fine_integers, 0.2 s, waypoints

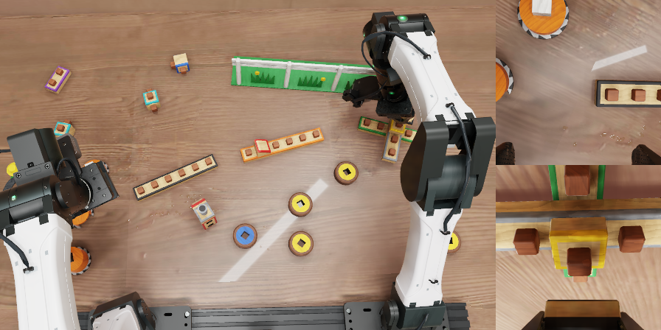R 411 -299 99, -13 -43 -89, 95 -32 1, 31. L 240 314 164, 37 2 -93, 40 -91 14, 58. Camera 20 38 903, 33 -1 -94, -2 -100 0
41083,-29920,9869,22808,16363,-5329,3067,24037,31419,16450,29523,6542,5807,5756

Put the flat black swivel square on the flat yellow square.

41268,-29954,10252,22413,16123,-5286,0,24040,31393,16451,29520,6521,5802,5772
